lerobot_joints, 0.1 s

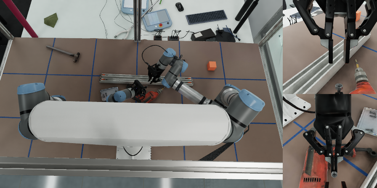R joints 49 -52 87 -76 151 -66, 480 -119 172, -32 40 -86, 78 63 0, 22. L joints -19 -131 -82 -148 -78 -27, 447 -80 120, 50 -61 -61, -77 -64 1, 4. Camera -187 -30 1598, 36 -1 -93, 1 -100 2
{"right_j1.pos": 48.7, "right_j2.pos": -52.0, "right_j3.pos": 86.6, "right_j4.pos": -75.8, "right_j5.pos": 150.8, "right_j6.pos": -65.9, "right_grip.pos": 25, "left_j1.pos": -19.4, "left_j2.pos": -130.7, "left_j3.pos": -82.3, "left_j4.pos": -148.1, "left_j5.pos": -78.0, "left_j6.pos": -26.6, "left_grip.pos": 4}

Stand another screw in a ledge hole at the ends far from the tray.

{"right_j1.pos": 48.7, "right_j2.pos": -52.0, "right_j3.pos": 86.5, "right_j4.pos": -75.7, "right_j5.pos": 150.9, "right_j6.pos": -65.9, "right_grip.pos": 25, "left_j1.pos": -19.4, "left_j2.pos": -130.7, "left_j3.pos": -82.3, "left_j4.pos": -148.1, "left_j5.pos": -78.0, "left_j6.pos": -26.6, "left_grip.pos": 0}
